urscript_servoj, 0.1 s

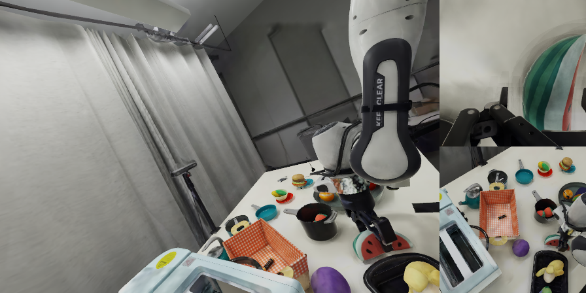R joints -27 15 15 -146 -12 161 -37, 441 -77 20, -1 0 -100, -60 80 0, 79. Camera 343 449 469, 66 -75 -6, -69 -58 -44
servoj([-0.4715, 0.2678, 0.2630, -2.5506, -0.2113, 2.8122, -0.6515])
rq_move(28)

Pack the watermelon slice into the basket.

servoj([-0.4741, 0.2751, 0.2646, -2.5497, -0.2025, 2.8224, -0.6611])
rq_move(143)
